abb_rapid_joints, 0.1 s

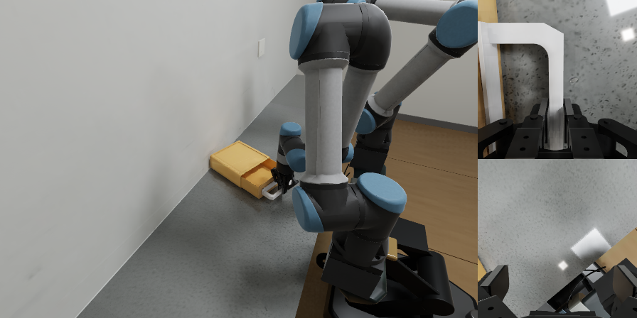R joints -205 -117 117 -89 -90 17, 323 -333 422, -2 1 -100, -67 -74 0, 85. L joints -239 -61 143 -172 -90 51, 302 92 41, 1 0 -100, -94 33 -1, 11. Camera 104 918 798, 35 -73 -59, -90 -44 0
T_ROB_R: MoveAbsJ [-204.8,-117.4,117.2,-88.9,-89.7,17.1], vmax, fine, tool0;
T_ROB_R: g_MoveTo 85.0;
T_ROB_L: MoveAbsJ [-238.7,-60.8,143.2,-172.4,-89.9,50.7], vmax, fine, tool0;
T_ROB_L: g_MoveTo 10.9;

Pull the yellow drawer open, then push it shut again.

T_ROB_L: MoveAbsJ [-236.1,-59.7,139.3,-169.7,-90.0,53.3], vmax, fine, tool0;
T_ROB_L: g_MoveTo 0.2;
